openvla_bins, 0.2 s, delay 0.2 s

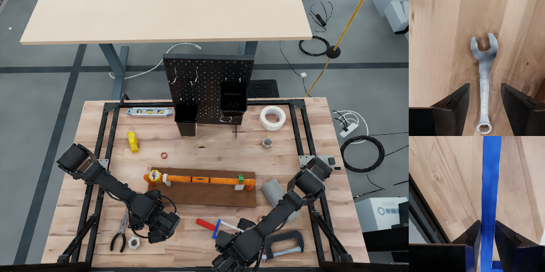R 127 413 890, 4 44 90, 38 -84 39, 13. L -180 328 960, 2 45 89, -20 -88 44, 31. Camera 1029, -3 -45 -89

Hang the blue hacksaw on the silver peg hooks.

128 128 128 128 128 128 0 128 127 125 128 128 128 103
